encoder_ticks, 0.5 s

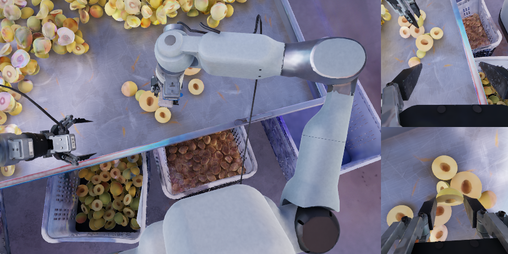R joints -131 -67 101 93 17 10 -70, 470 17 493, 6 17 -98, 26 95 18, 41. L joints 152 -2 -132 -111 -42 3 78, 362 242 582, 13 -67 -73, -94 15 -31, 89. Camera 84 31 1438, 26 -7 -96, -26 -96 0
562,1289,3202,3101,2237,2165,1252,41,3779,2020,551,787,1573,2086,2938,89

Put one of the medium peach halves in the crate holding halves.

598,1434,3189,3271,2309,2102,1294,39,3790,2112,562,775,1653,2023,2913,78
